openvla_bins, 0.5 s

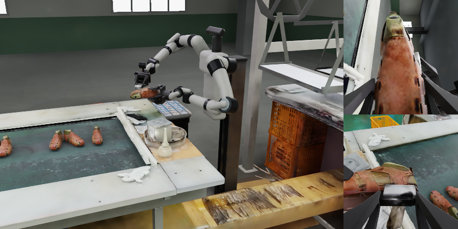R -200 -177 1998, -20 67 -72, -98 -15 12, 41. L -133 -126 1967, -94 -11 31, 0 -94 -35, 60. Camera 804, 0 -94 -34

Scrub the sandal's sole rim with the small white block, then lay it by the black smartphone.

106 133 128 128 128 128 0 128 127 128 127 128 130 54
